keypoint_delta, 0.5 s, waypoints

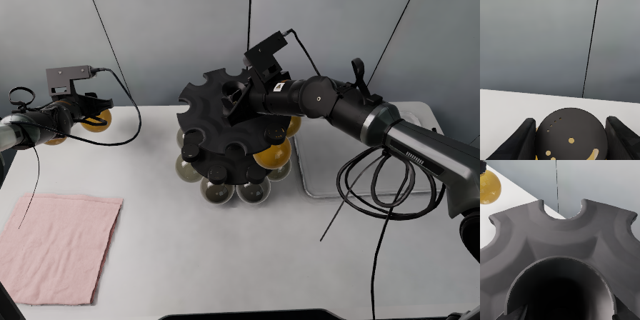R -2 436 438, -59 56 58, 70 0 72, 37. L -381 563 543, -13 56 82, 99 0 16, 41. Camera 687, 2 84 55, 100 -2 0

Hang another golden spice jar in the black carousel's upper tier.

R500500500503500503497500497 L552425465518496497527495512
